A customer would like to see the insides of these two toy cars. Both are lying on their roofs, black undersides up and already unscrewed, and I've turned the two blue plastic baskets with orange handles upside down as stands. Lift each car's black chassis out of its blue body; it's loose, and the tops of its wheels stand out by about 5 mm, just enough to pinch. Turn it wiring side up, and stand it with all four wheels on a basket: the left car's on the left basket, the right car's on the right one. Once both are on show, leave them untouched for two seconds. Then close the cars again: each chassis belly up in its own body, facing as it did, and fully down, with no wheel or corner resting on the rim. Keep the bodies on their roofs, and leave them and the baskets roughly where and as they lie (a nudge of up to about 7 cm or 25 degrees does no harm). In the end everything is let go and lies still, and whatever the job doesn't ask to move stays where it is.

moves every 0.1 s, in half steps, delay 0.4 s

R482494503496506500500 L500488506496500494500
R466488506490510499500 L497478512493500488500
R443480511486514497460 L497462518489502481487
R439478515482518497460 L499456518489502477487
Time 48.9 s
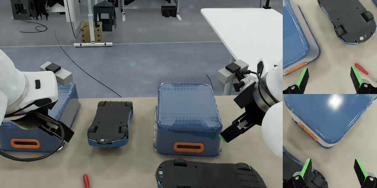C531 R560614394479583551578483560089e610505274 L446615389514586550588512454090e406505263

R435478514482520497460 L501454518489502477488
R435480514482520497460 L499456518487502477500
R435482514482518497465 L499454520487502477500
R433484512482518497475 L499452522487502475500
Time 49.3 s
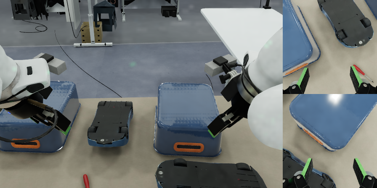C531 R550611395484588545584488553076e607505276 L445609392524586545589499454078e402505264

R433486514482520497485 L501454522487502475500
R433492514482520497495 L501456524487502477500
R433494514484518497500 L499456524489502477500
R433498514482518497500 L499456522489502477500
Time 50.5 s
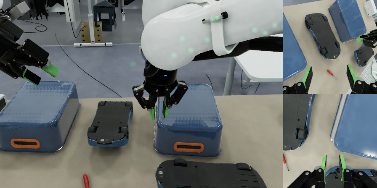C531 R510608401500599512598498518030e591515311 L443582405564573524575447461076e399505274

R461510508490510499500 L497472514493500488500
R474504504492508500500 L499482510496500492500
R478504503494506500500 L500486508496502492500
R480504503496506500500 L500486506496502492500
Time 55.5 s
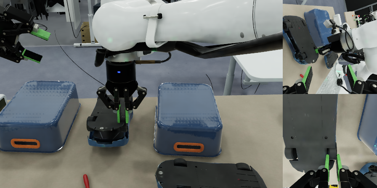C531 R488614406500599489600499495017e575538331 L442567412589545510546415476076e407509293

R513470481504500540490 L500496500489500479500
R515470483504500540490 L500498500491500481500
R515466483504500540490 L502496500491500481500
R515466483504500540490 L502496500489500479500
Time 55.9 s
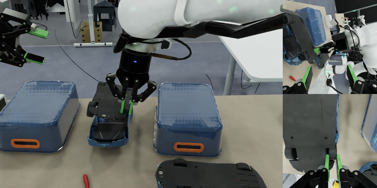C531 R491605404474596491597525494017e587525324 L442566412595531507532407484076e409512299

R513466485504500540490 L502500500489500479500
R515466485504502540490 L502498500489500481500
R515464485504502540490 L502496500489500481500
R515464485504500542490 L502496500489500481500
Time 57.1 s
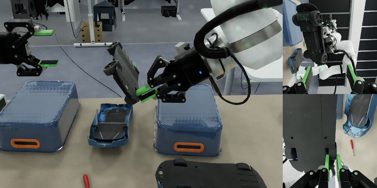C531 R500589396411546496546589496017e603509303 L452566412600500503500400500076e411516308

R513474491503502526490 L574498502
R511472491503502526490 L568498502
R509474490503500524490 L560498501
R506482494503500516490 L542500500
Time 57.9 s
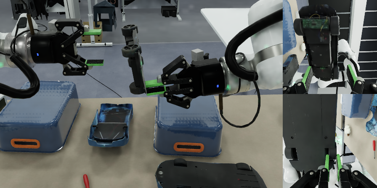C531 R505581392401513497514599498017e605509302 L480566413600500503500400500076e417515304

R502486498502500508490 L518498501
R502490498502500506490 L516498501
R502488500502500506490 L516500501
R502490500502500506490 L512500501
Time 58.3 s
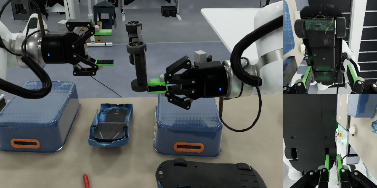C531 R505579391400506497506600498017e606509302 L485566414600500504500400500076e418515304

R502490500502500506490 L512500501
R502490500502500506490 L514500501
R500492500 L512500501
R500494500 L504500500
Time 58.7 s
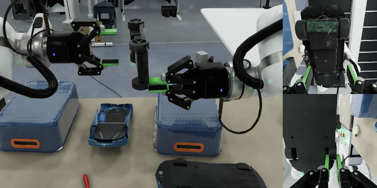C531 R506579391400503497503600498017e606509303 L487565414600500504500400500076e419515304

R500492500
R500492500
R500494500
hold
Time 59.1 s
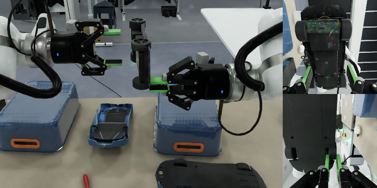C531 R506578391400501497501600498017e607509303 L489566414600500504500400500076e419515304

hold
hold
hold
hold
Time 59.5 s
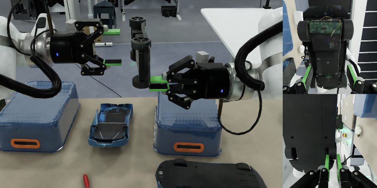C531 R506578391400500497500600499017e607509303 L489565414600500504500400501076e419515304

hold
L514502501
L526504501500496498500
L536506504500494496500
L532506504500494496500
L524502501
L520500503
L514500503
L512500505
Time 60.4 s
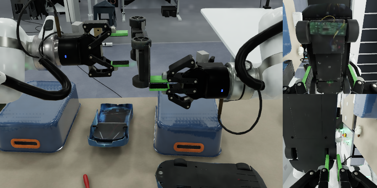C531 R506577391400500497500600499017e607509303 L495567414600498506498400501076e421515303

L512500505
L516500505
L518500505
L510500505
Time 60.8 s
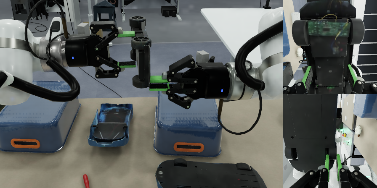C531 R506577391400500497500600499017e607509303 L498567414600498507498400501076e422515303

L504500504
L502500504
L504500504500498498460
L502500504498498500460
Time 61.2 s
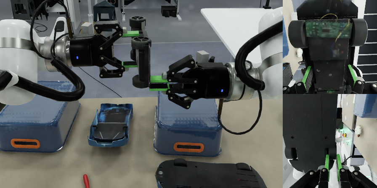C531 R506577391400500497500600499017e607509303 L501567414600498507498400501076e422516303

L502500500500500500460
L500500498500500500460
L500500498500500500460
L500500498500500500460
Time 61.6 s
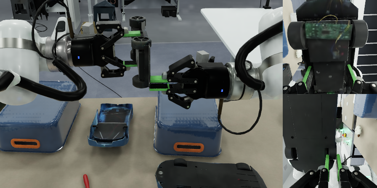C531 R506577391400500497500600499017e607509303 L501567415600498508498400501064e423516304

L500500498500500500460
hold
hold
hold
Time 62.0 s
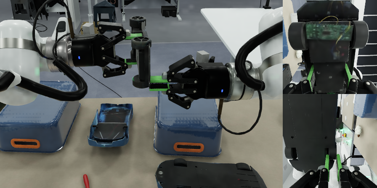C531 R506577391400500497500600499017e607509303 L501567415600498508498400501062e423516304

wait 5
R500500502500500500514
R500500502500500500513
R500500502500500500513
R500504498500500500505 L498496504
R500506496 L498494506
R498504498 L498496504
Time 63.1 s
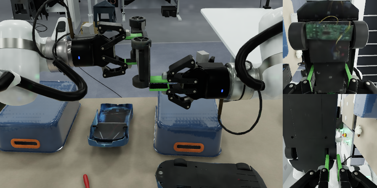C531 R506577391400500497500600499021e607509303 L501567414600498508498400501062e422516303

hold
hold
hold
hold
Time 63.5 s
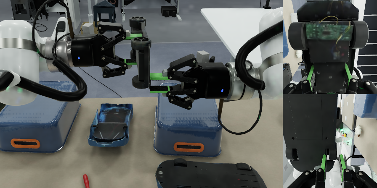C531 R506577391400500497500600499030e607509303 L501567414600498508498400501062e422515303

hold
R516498505 L492506504500500506490
R531494512 L482512505499502510490
R555490517 L465520508501502520490
R567488520 L455524511501502526490
R559490517 L457522512499502526490
R557490515500498500540 L457520508499502526490
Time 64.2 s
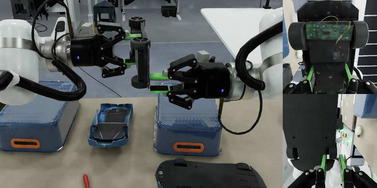C531 R508577392400500498500600499030e607509303 L499568415600501508501400502062e422515303

R559490517500498500540 L453528509500502528490
R561490518500498500540 L453524509501502526490
R561490520498498500533 L455522509499502526490
R559492519498498498524 L453528511498502528490
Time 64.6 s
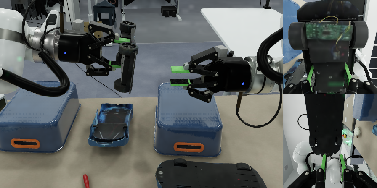C531 R520575397400500498500600500033e610509304 L491573418598519506519402502062e420515303

R559490519500498498514 L455526513501502526490
R561490518500496500505 L453524513501502526490
R561490518 L451528513498502528490
R559490519 L453524511499502526490
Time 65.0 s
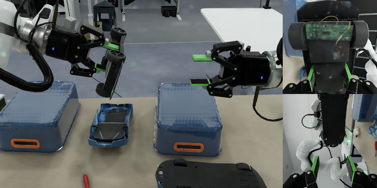C531 R533573402400500498500600499071e613509305 L481578420592538505538407502062e419515304

R561490518 L453524511499502526490
R559492517 L451526511500502530490
R559492517 L453524513500502528490
R561490520 L455522513501502526490
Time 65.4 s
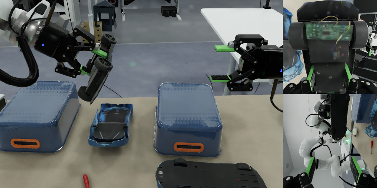C531 R546571406400500497500600500076e617511308 L471584422584554504554416501062e419516305

R561490520 L451528513498502528490
R557490517 L453524513499500526490
R561490518 L453522513501502526490
R561490520 L447528513500502530490
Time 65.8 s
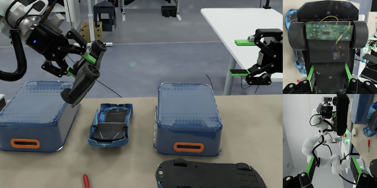C531 R558569411400500497500600500076e621512310 L461589425572569502569428501062e420517307

R557490517 L453524513500502528490
R543494511 L451524513500502528490
R530496508 L441528515500502532490
R520496505 L453522513501502526490
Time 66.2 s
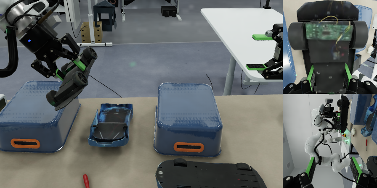C531 R570567415400500497500600500076e625514313 L450595427557582501582443500062e421519309

R514496499 L457520514501502526490
R504500496 L445526515500502532490
L451522513501500526490
L461518512501500520490
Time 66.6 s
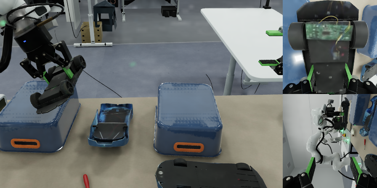C531 R578566418400500497500600500076e628516316 L440600430540592500592460499062e423521312

L459516512501502522490
L457518512501502524490
L473512510499502516490
L478508507501502514490
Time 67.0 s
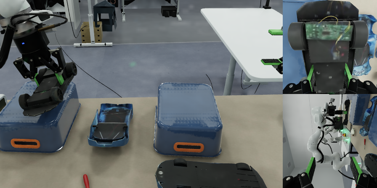C531 R578566418400500497500600500076e628516316 L432605432524597500597476499062e425523314

L476506507501502512490
L480508507501500512490
L484506505499500510490
L484504505500502508490
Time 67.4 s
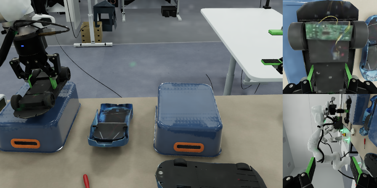C531 R578566418400500496500600499076e628516316 L424608434510599499599490497062e427525316

L486502505500502508490
L484504503502500508490
L486504505502500508490
L492502504
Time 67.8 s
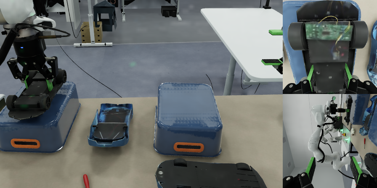C531 R578566418400500496500600499076e628516316 L422610434505600499600495497062e428526317

L494500502
L498498502
L498498502
L498498502
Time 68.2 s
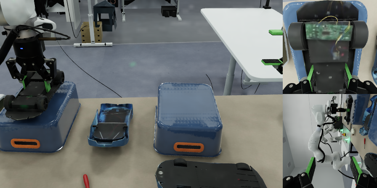C531 R578566418400500496500600499076e628516316 L419611435500600499600500497062e429527317

L496498502
hold
hold
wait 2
L500508500
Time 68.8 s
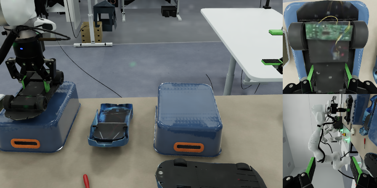C531 R578566418400500496500600499076e628516316 L419611435500600499600500497062e429527317

L500516500
L500514500
L500512502
L502510502
L502516502500502498490
L502516502
L500512502
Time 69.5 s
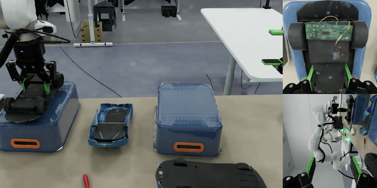C531 R578566418400500496500600499076e628516316 L419613435499600499600501497062e429527318

L500510502
L502508502500500498515
L500506502500500498515
L500502502500500498515
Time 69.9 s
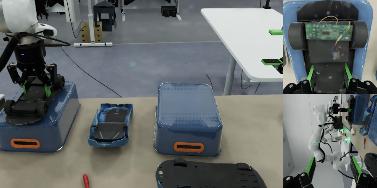C531 R578566418400500496500600499076e628516316 L419615435499600499600500496062e429528318

L500502500500500498509
hold
L502504500
hold
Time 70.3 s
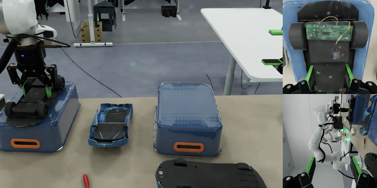C531 R578566418400500496500600499076e628516316 L418616435500600499600500496076e429528318

hold
hold
hold
hold
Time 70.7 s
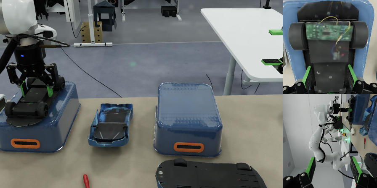C531 R578566418400500496500600499076e628516316 L419616435501600499600499496076e429528318

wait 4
L500484500
L500470500
L502444496
L502430492
L527444480498512502500
L548468469498522504500
L544490472498516504500
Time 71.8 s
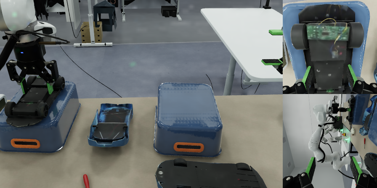C531 R578566418400500496500600499076e628516316 L419613436501600500600499496076e428527318

L540496472500516502460
L544498468500522500460
L562498460500526502460
L535498476500514502466
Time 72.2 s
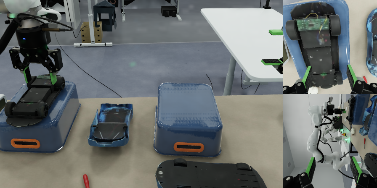C531 R578566418400500496500600499076e628516316 L428603431500600499599500485076e428523313

L529500478498512502476
L542500472498520502485
L568498460498526502495
L535498476500514502500
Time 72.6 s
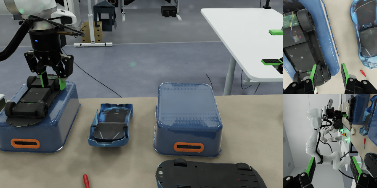C531 R578566418400500496500600499076e628516316 L438602425499600499596500470045e429520308

L525502477500514502500
L540502470500522502500
L568500460498526502500
L533500478500514502500
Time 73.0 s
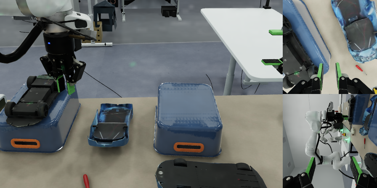C531 R578566418400500496500600499076e628516316 L447602420499600497591500458030e430518305

L525502481500512502500
L542504470500520502500
L566504460498526502500
L535504478500514502500
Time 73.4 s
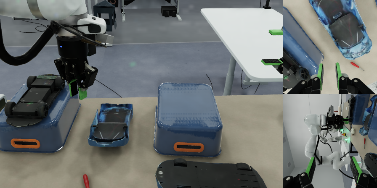C531 R578566418400500496500600499076e628516316 L457603414498600497583500444030e431517301

L525502481500514502500
L542504472500522502500
L566506460498524502500
L535506478500514502500
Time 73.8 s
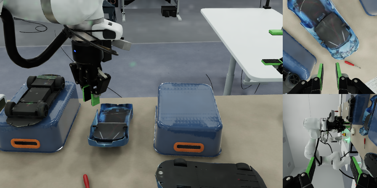C531 R578566418400500496500600499076e628516316 L466604409497600497575500434030e432516299

L525504483500514502500
L542506474500522502500
L564510460498524502500
L535506478500514502500
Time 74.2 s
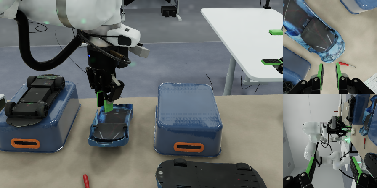C531 R578566418400500496500600499076e628516316 L477605403496600496564500423030e433516298

L527508484500514502500
L541508476500522502500
L564514462498524502500
L537508480500514502500
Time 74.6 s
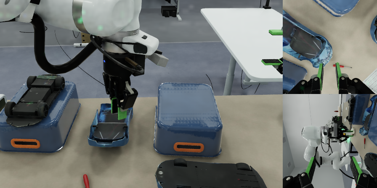C531 R578566418400500496500600499076e628516316 L486607397494600496553500415030e435516296

L529506486500514502500
L543508476500522502500
L564514464500524504500
L537510480500514502500
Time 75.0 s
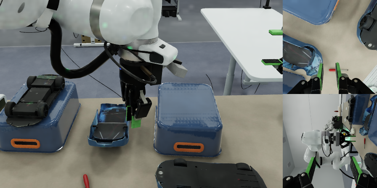C531 R578566418400500496500600499076e628516316 L496609391493600496540499408030e438517296

L531506486500514502500
L539508478498520500500
L556514467500522502500
L537512480500516502500
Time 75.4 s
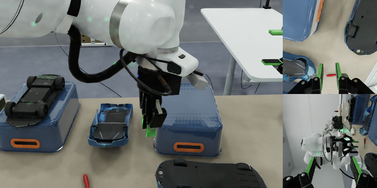C531 R578566418400500496500600499076e628516316 L506611386492600497526499403030e441518295

L525504489500512502500
L523502489500510502500
L523506485500508502500
L517506491500508502500
